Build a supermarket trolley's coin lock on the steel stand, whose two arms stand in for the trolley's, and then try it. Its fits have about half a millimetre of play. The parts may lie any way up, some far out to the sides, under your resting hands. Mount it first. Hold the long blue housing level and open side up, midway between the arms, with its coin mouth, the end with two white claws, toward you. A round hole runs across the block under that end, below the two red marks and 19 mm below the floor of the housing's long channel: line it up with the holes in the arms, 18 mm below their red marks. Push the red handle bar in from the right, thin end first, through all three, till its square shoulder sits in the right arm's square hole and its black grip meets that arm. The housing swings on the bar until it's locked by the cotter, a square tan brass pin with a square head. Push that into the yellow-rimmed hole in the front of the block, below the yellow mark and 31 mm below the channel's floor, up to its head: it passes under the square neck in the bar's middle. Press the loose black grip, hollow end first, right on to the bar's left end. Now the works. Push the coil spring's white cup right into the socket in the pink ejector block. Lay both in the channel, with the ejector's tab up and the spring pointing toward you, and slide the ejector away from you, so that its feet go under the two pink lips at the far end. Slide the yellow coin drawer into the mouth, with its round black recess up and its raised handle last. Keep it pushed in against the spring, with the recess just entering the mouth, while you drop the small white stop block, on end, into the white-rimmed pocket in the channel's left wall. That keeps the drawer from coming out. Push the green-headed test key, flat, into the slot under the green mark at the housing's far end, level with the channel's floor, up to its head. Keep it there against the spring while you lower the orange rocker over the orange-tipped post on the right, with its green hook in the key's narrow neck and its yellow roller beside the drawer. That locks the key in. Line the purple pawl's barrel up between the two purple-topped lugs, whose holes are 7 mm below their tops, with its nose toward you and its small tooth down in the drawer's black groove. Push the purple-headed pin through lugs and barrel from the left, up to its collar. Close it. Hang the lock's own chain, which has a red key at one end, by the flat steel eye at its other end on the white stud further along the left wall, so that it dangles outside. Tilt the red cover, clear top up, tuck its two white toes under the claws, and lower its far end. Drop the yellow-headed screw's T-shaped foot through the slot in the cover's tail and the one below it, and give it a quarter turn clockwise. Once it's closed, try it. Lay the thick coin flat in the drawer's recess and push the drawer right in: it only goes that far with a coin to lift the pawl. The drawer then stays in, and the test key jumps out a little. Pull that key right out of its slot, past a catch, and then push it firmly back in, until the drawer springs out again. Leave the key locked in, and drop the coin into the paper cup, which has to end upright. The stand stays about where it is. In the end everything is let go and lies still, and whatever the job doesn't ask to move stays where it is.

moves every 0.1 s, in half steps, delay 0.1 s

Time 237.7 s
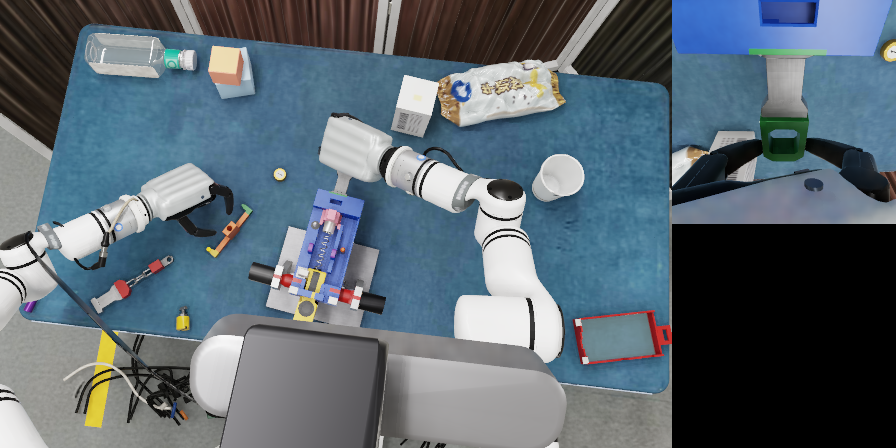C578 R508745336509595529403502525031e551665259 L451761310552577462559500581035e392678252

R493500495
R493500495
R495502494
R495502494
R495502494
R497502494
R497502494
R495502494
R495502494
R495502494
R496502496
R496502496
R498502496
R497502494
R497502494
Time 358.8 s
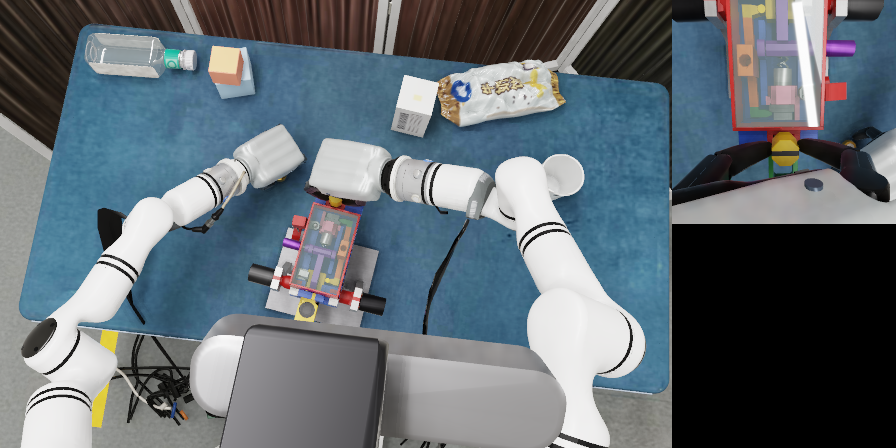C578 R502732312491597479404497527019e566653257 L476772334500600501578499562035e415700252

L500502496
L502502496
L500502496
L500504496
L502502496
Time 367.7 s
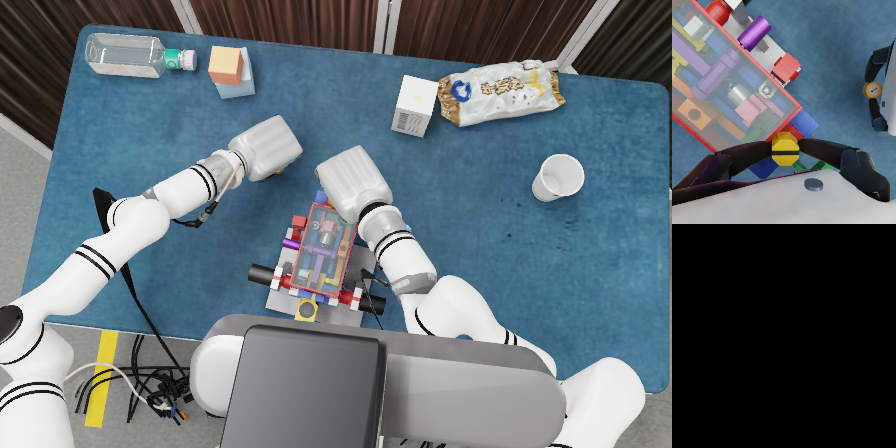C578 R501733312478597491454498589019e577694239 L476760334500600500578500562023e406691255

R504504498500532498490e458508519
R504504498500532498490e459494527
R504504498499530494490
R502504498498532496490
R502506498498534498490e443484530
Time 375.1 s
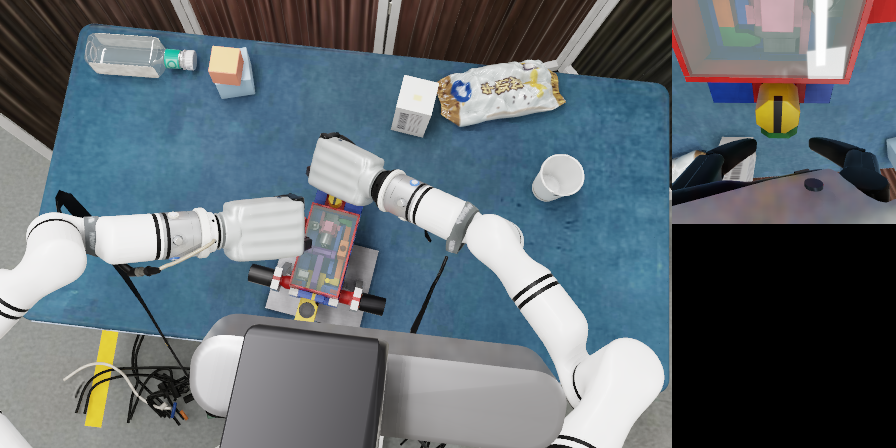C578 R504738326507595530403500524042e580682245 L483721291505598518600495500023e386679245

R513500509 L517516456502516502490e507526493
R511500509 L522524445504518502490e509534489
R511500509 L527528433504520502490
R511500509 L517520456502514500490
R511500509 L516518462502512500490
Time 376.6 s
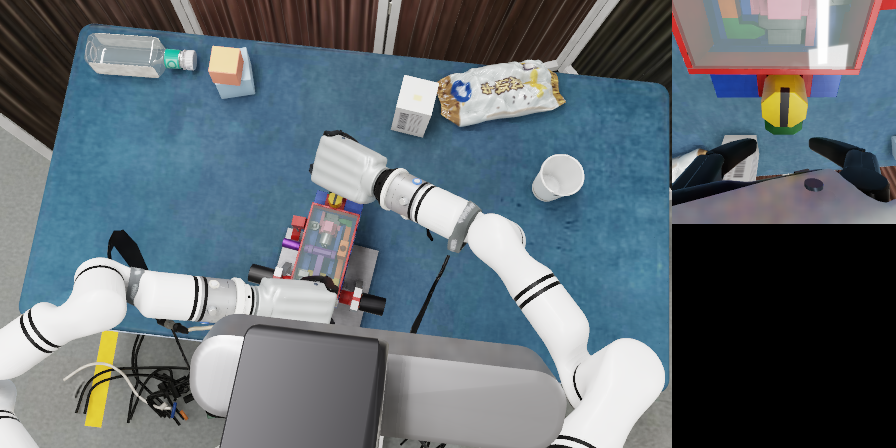C578 R505738327508595531403500525042e580682244 L491734270507597522597499477023e389688241

L500512500
L500504500
hold
Le506510497
Le506510497
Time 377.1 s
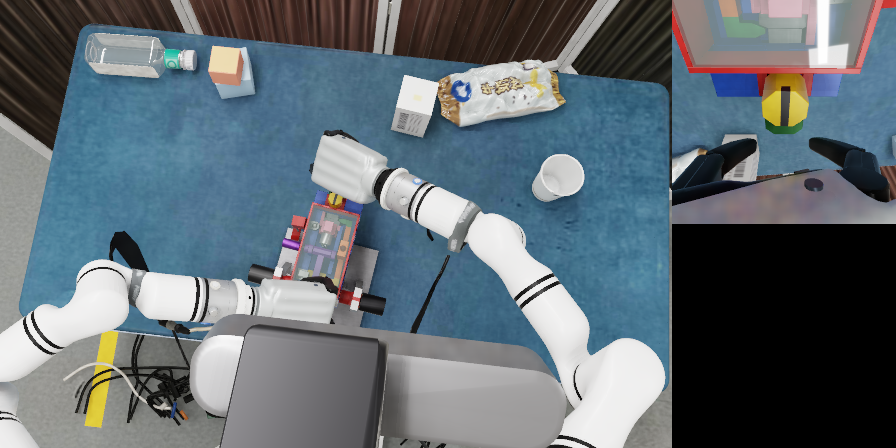C578 R505738327508595531403500525042e580682244 L490735270506597521597499477023e390690240

hold
hold
hold
L504510500502502500508
L506518499
L504516498
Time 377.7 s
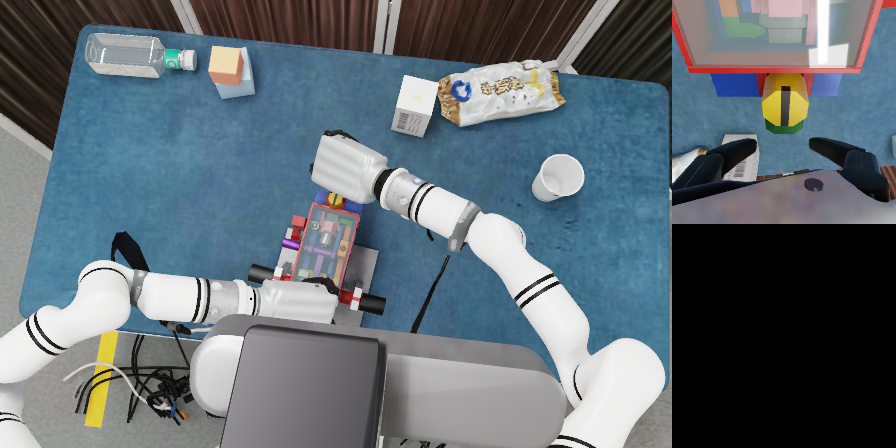C578 R505738327508595531403500525042e580682244 L491736270507597522597499476023e390691239

L502510500
L500510500
L498508496
L497504492
L499502494490502503500
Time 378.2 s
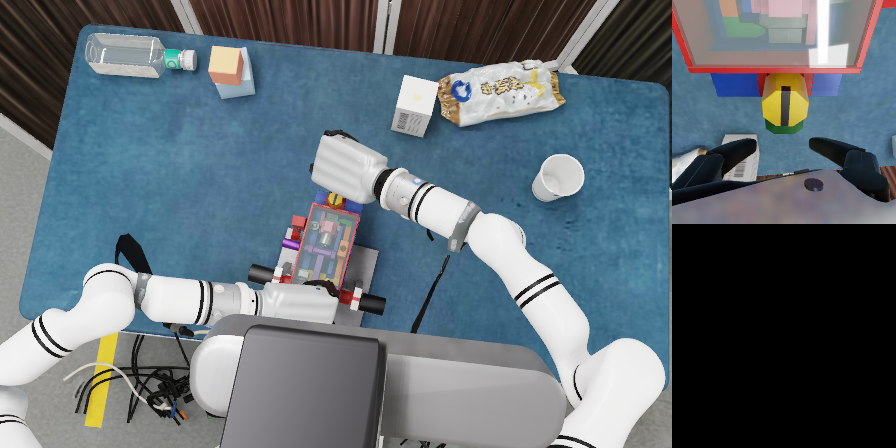C578 R505738327508595531403500525042e580682244 L491739269507597522597499476023e391692240

L500502500482502504500
L500504502481502506500
L500504502479500506500
L500506502479502506500
L498506502477502507500
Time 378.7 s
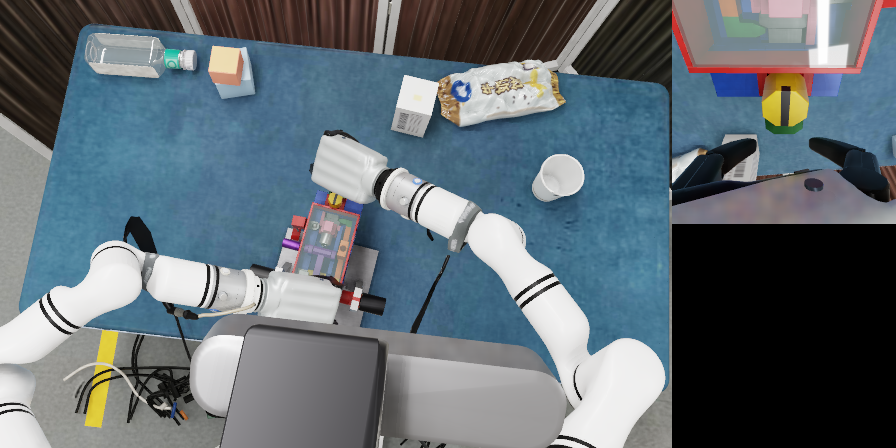C578 R505738327508595531403500525043e580682244 L492739269503600504597498476023e394690245

L498506500487500505500
L498506500
L496506500
L496506500
L496506500
L496506500
L496506500
L496506500
L496506500
L496506500
L496506500
L496506500
L496506500
L494504501
L494502499504500502500
L494500499506500501500
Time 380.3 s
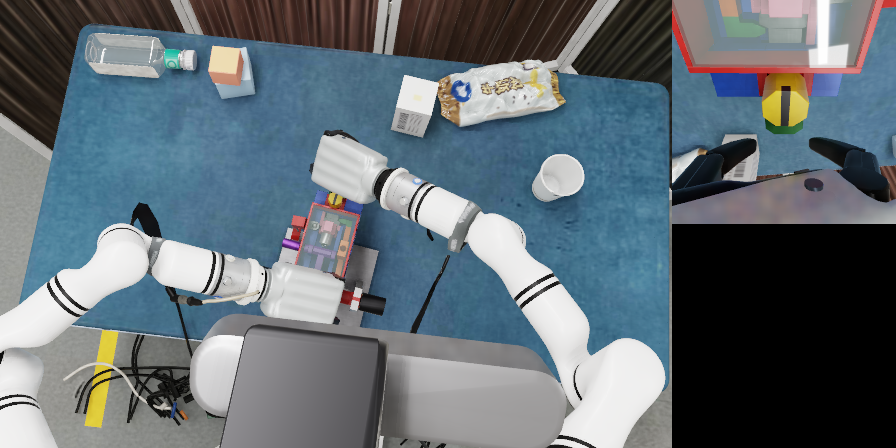C578 R505738327508595531403500525043e580682244 L492739269502600500597498476023e396689249

L496498500506500499500
L498500502500500500500
L498500502
L498502502496500500500
L498504500494500501500
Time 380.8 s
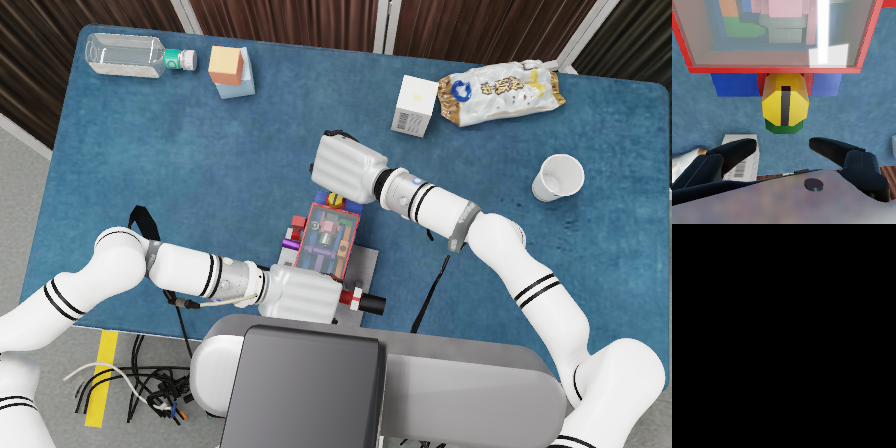C578 R505738327508595531403500525043e580682244 L491739269501600500597499476023e395689248

hold
hold
hold
hold
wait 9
L498502500500500502522
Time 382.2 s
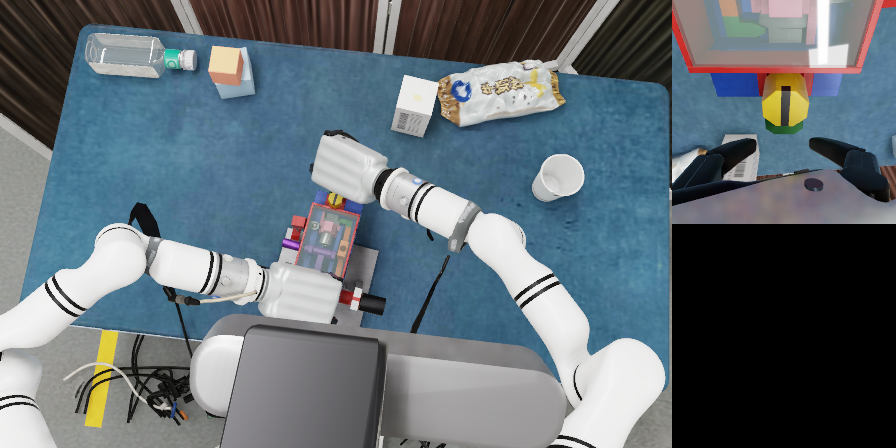C578 R505738327508595531403500525043e580682244 L491739269502600498597498476023e396689248

L498502500500500502522
L500502500500500500511
hold
hold
hold
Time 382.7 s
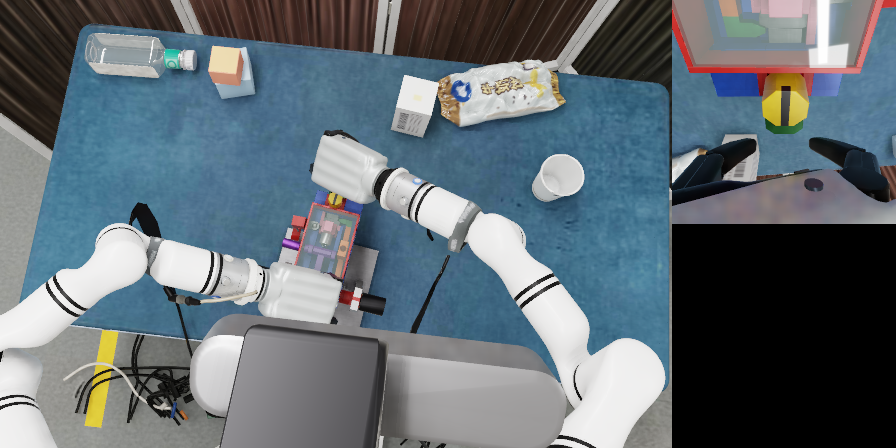C578 R505738327508595531403500525043e580682244 L491740269501600498597499476034e396689249

hold
L502482500
L500468502
L500456502
L500452502
L499466490511504493462
L496482478521506486462
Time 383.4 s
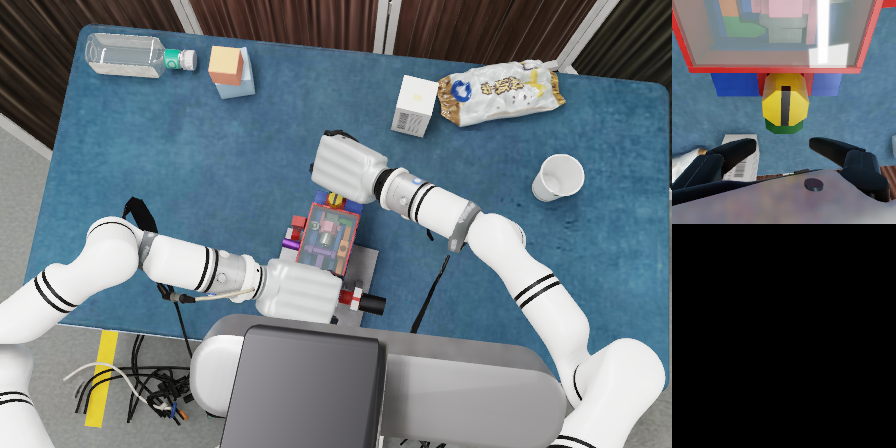C578 R505738327508595531403500525043e580682244 L491731269503600501597497475011e394687247

L492494467522504482492
L496494464526504477500
L496506460525504475500e489560395
L496518458524502475500e502564385
L497530468514502482500
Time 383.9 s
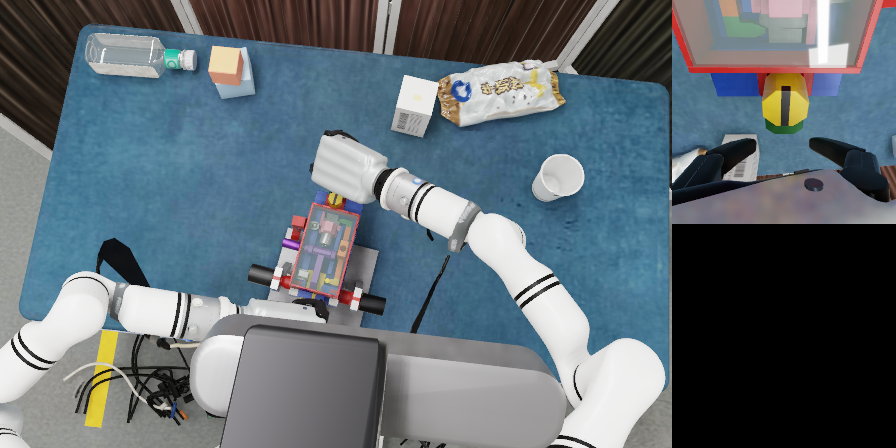C578 R505738327508595531403500525043e580682244 L489732260523594525593485468000e389696229

L500532478507502489500
L499528488505500493500
L499522488503500494500
L499516492
L502512498
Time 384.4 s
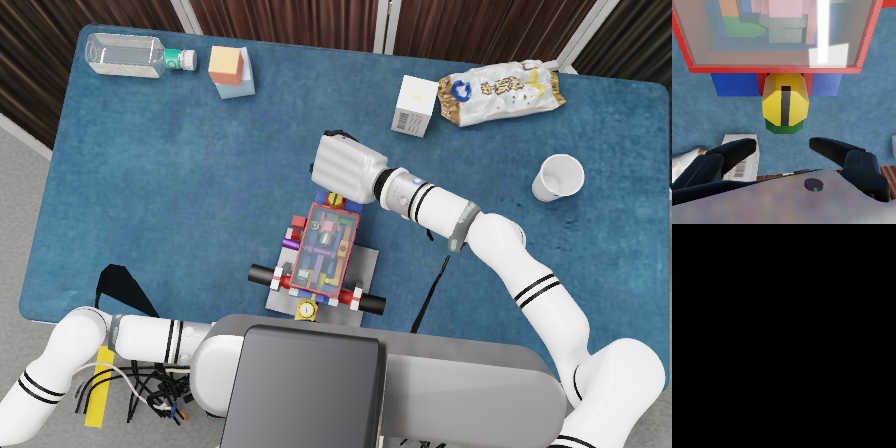C578 R505738327508595531403500525043e580682244 L489738256530591530592481466000e391703216

L502512504502500500500
L502514504
L500514504
L500514504500500498500
L502510504
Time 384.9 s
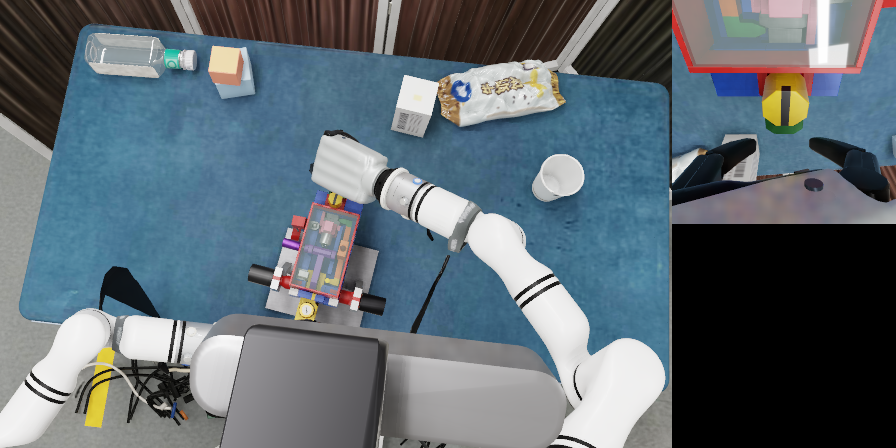C578 R505738327508595531403500525043e580682244 L489742258530590531592481465000e393704215

hold
hold
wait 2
L503500510
L504500520
L504498516
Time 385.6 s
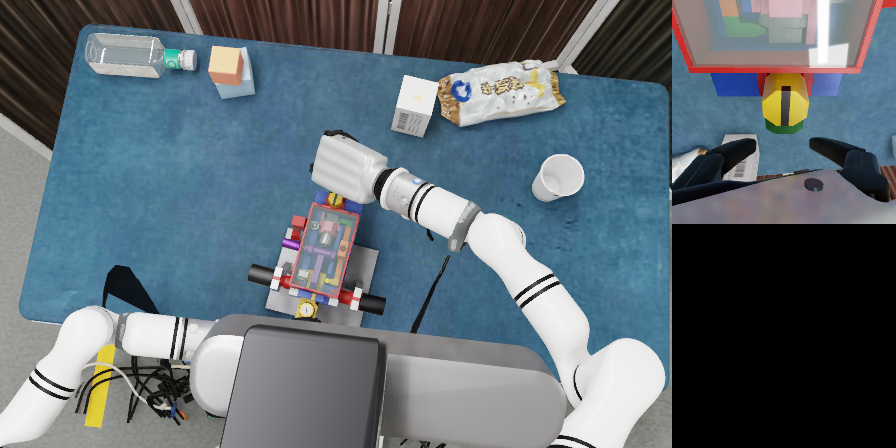C578 R505738327508595531403500525043e580682244 L490742259531590530592480465000e394705217

L503498514
L504500516
L504500522502500502500
L502500522
L501500526
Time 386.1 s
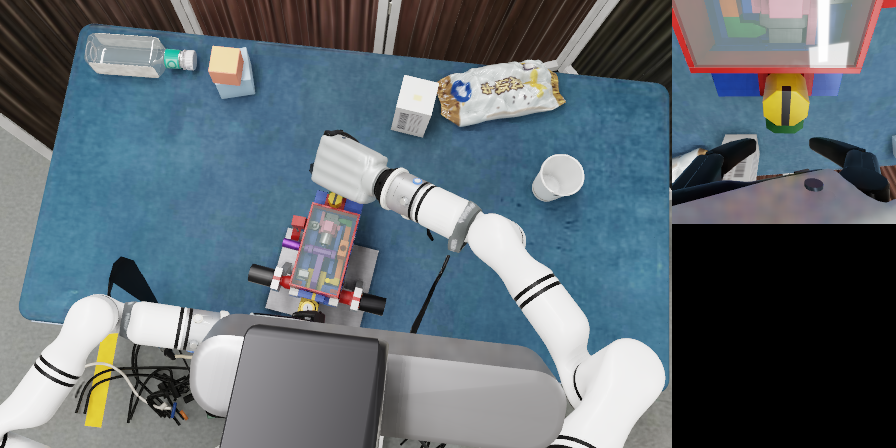C578 R505738327508595531403500525043e580682244 L491742261531590529591481463000e395705220

L501500528
L502500520
L501500514
L499500510e492492505
L499500508e492492503
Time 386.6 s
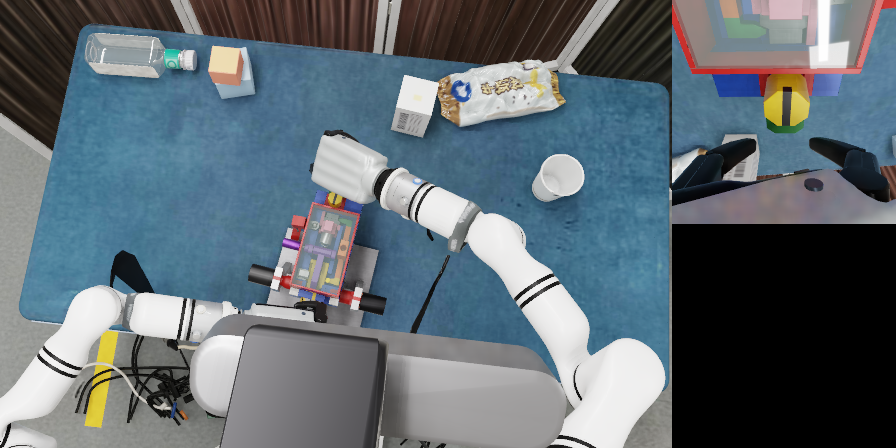C578 R505738327508595531403500525043e580682244 L491742264531590530591481464000e395705223

L499500506
L499500506
L499500506
L499500506
L499500506
L499500506
L498500504
hold
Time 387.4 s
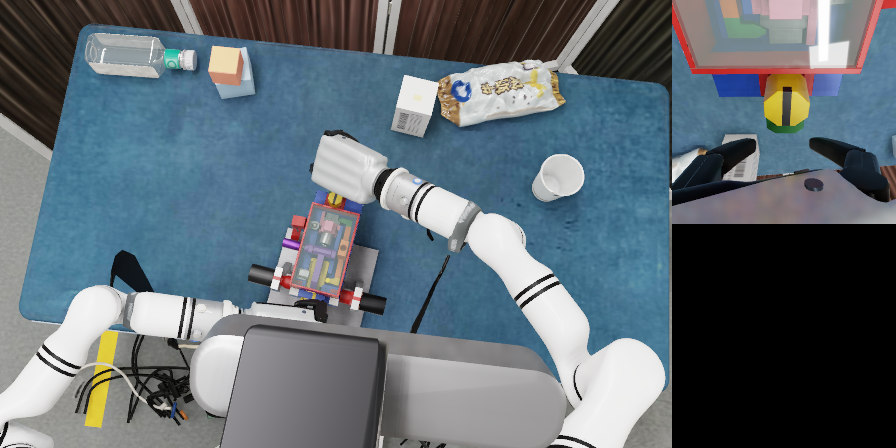C578 R505738327508595531403500525043e580682244 L492742265531590531592481465000e395704224

hold
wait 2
L501500508
L501500514
L501500514
L503500514
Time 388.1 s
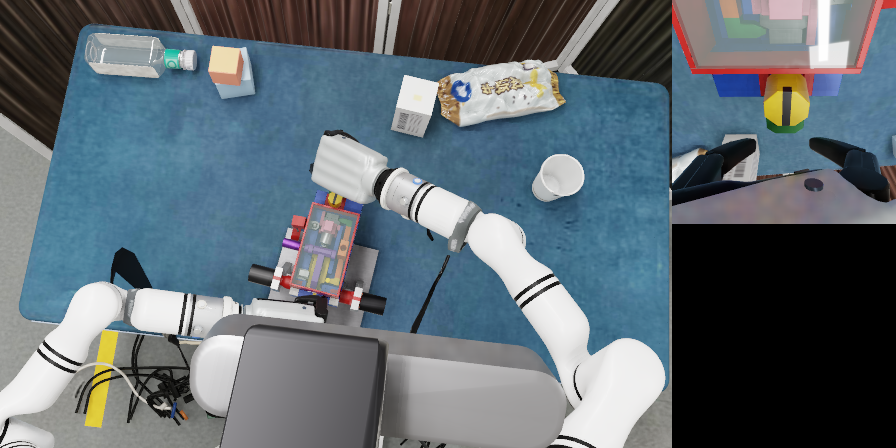C578 R505738327508595531403500525043e580682244 L492742266530590531592481465000e395704225

L505500513
L505500512
L503500506
hold
hold
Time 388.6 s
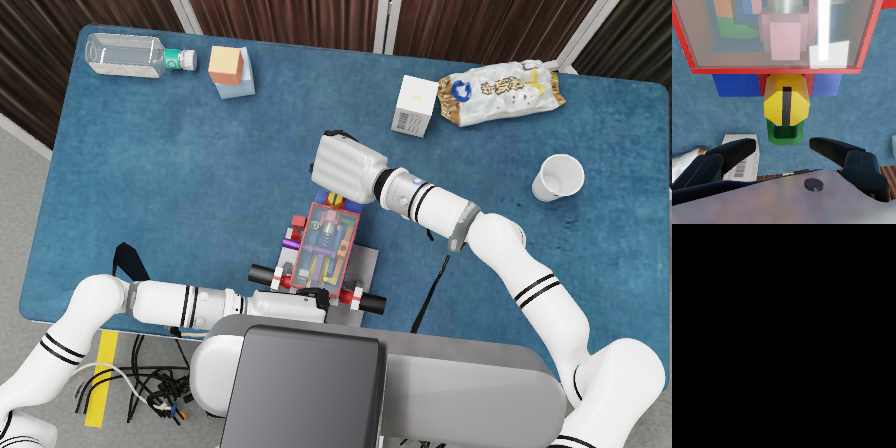C578 R505738327508595531403500525043e580682244 L492743269530590531592482465000e395704226

hold
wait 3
L494490479
L485482457
L474464467500498500500
L466448488498494500500
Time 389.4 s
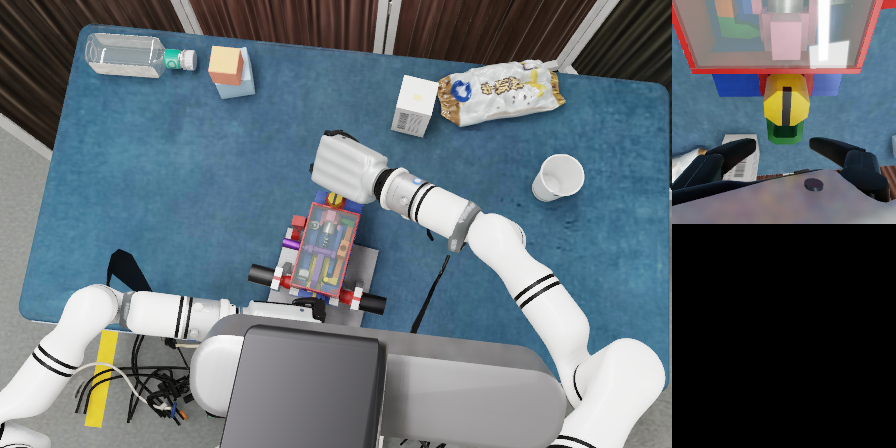C578 R505738327508595531403500525043e580682244 L490739264531590531592481465000e393703223

L466438500498494500500
L453456511494486503500
L440472523490476505500
L450486521492478505500e485488469
L452488523490478503500e491492469
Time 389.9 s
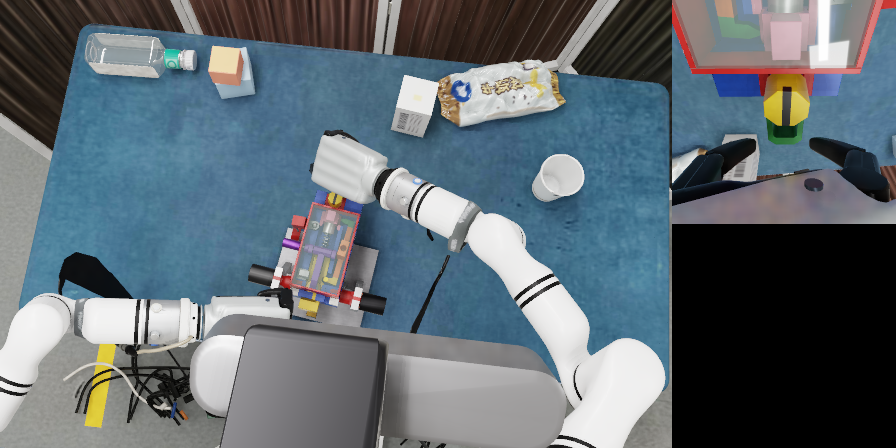C578 R505738327508595531403500525043e580682244 L478728267524593529596481481000e385696216

L442490526486474503500
L454492521492480505500
L454492521492478505500
L444490526488472503500
L454492523492478503500
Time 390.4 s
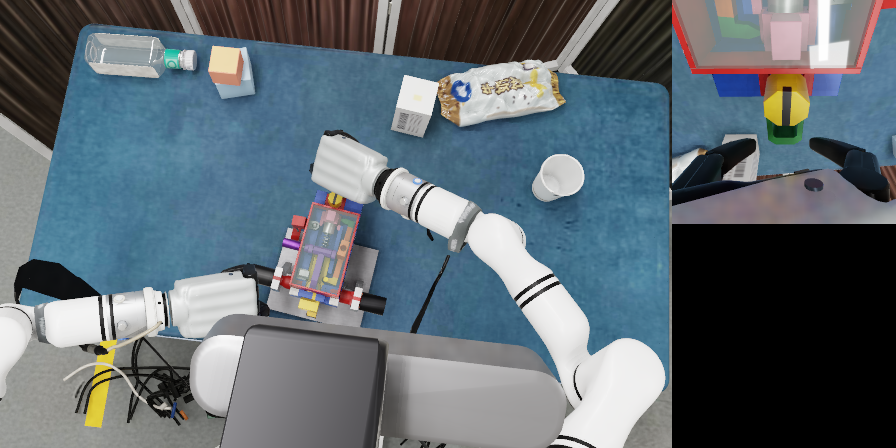C578 R505738327508595531403500525043e580682244 L465726274516596523598483505000e382692210

L456492521490480503500
L446492524486476503500
L452494525492480505500e495490488
L452498525492480505500e497494490
L445500528488476503500
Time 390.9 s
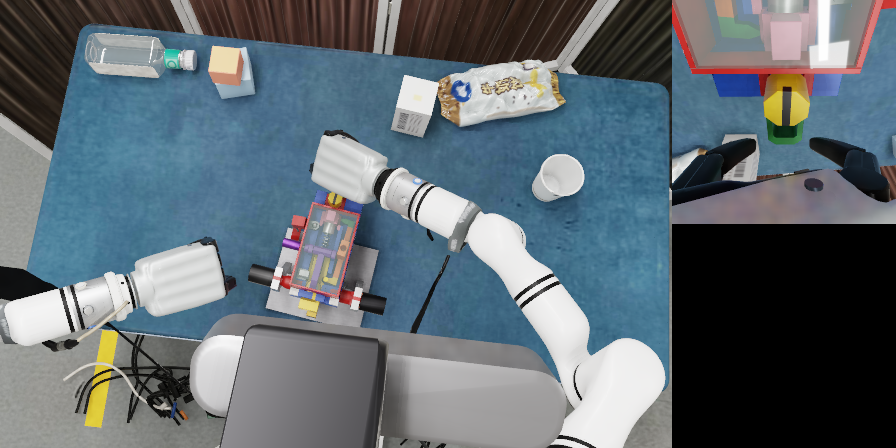C578 R505738327508595531403500525043e580682244 L455724279510598518596486523000e379687207

L447502528490478505500
L447502530490478505500
L439504533488474503500
L443504532490476505500
R500508504 L450504525492480505500
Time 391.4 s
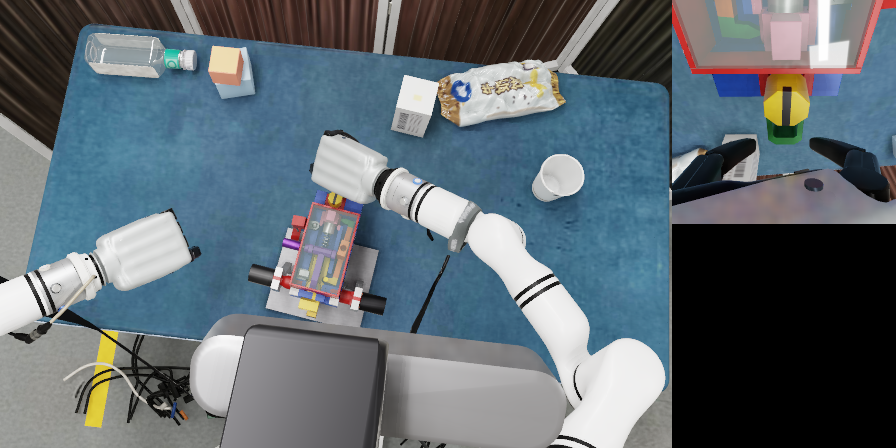C578 R505738327508595531403500525043e580683244 L440724288504600509588492547000e377683206

R501516506 L456502523492484505500e497494506
R498518504 L462502520492486503500e499496506
R496514502 L471502515494488503500
R498508502 L483502508496492502500
R498506502 L485502508498494502500
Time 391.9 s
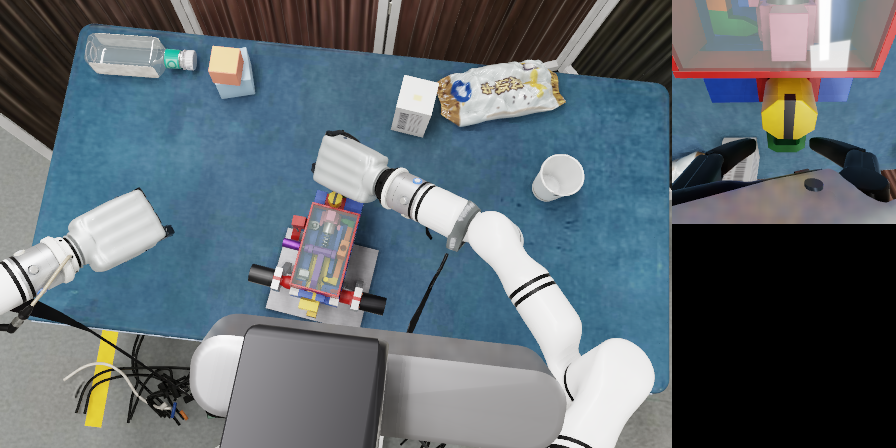C578 R506742328508595531403500526043e578685244 L431724293501600504582497557000e376680207

R498506502 L485502506496494500500
R496506500 L483502508496494502500
R496506500 L485502508
R496506500 L487502505498496502500
R498504502 L488502503496494500500
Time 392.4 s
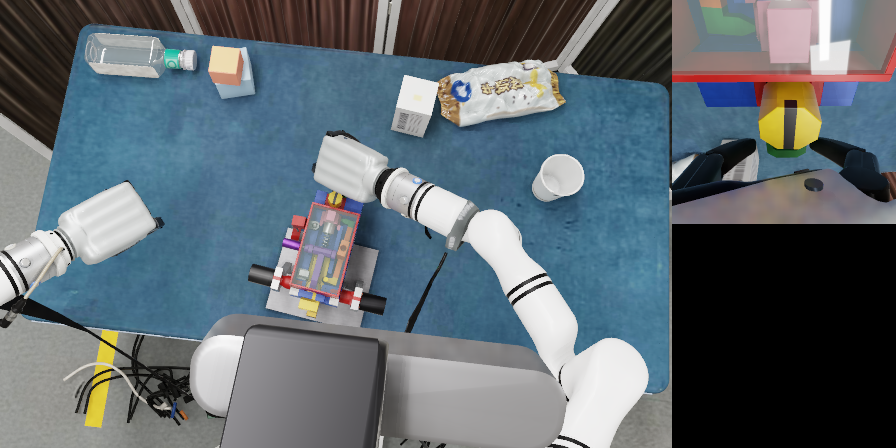C578 R506744329508595531403500526043e577686244 L428724295501600502579498561000e375679208

R498504502 L488502505
R498502500498500500460 L492502503
R496500498498500500460
R496498498500500500473
R496498498500500500473
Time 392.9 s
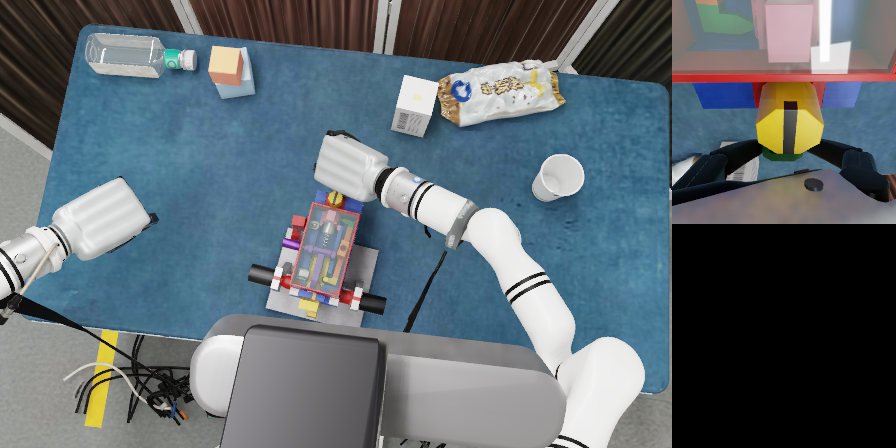C578 R506745329509595531403500526031e576687245 L426724296500600501578499563000e375678208

R498500498500500502473
hold
hold
hold
hold
